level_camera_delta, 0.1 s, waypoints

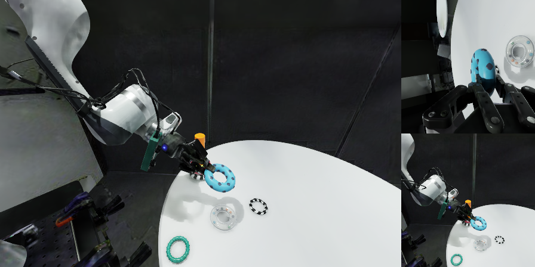R 22 317 347, 80 45 -39, -40 89 20, 28. Camera 473, -1 48 88, 100 1 0

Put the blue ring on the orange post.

R443430568495479483487
